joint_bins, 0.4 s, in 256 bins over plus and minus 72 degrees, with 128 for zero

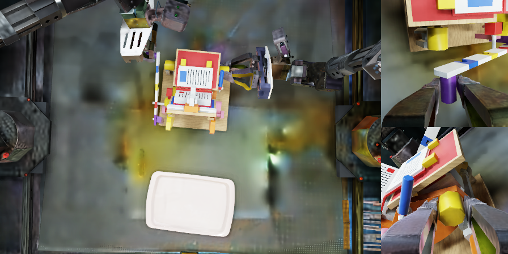R joints -43 30 54 -39 -86 40, 165 -77 80, 6 100 0, 79 -5 -61, 23. L joints 39 16 2 -26 74 49, 190 93 129, -36 -24 -90, -93 10 35, 14. Camera -6 -4 846, 4 1 -100, 1 -100 -1

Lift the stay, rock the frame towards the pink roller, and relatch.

126 125 127 125 131 118 0 135 142 120 117 138 135 0
